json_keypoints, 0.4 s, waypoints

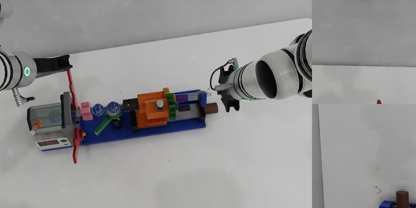R 445 -137 143, 43 0 -90, -90 0 -43, 0. L 511 179 208, 52 -30 -80, -5 -95 32, 0. Camera 110 55 785, 45 -7 -89, -15 -99 0
{"right": {"points": [394.1, -137.1, 251.6, 454.4, -136.5, 147.4, 436.4, -136.5, 138.9]}, "left": {"points": [448.7, 214.3, 304.2, 510.3, 169.3, 211.1, 511.2, 188.3, 204.7]}}

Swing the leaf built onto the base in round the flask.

{"right": {"points": [394.5, -137.3, 251.4, 454.5, -135.3, 147.0, 436.4, -135.5, 138.5]}, "left": {"points": [485.7, 227.3, 265.6, 552.0, 180.6, 176.5, 550.3, 198.6, 168.0]}}
